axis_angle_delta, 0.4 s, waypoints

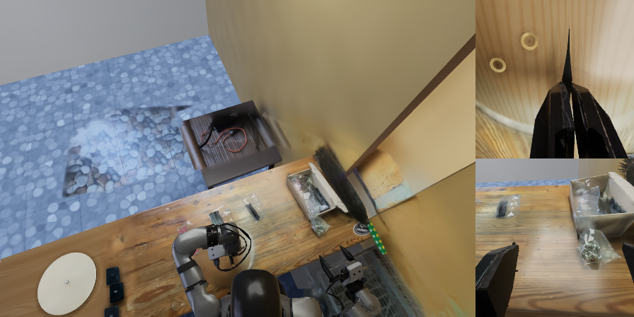R 169 -282 128, 89 38 -25, 38 -92 -5, 80. L 198 71 26, 1 1 -100, 97 25 1, 4. Camera 56 47 1041, 48 0 -88, -1 -100 0

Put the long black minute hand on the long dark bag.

right position: 0.0 0.0 0.0; rotation: -0.06 -0.55 0.83 0.1
left position: -0.2 0.1 2.6; rotation: 0.39 0.92 -0.07 0.7; gripper: 0.0
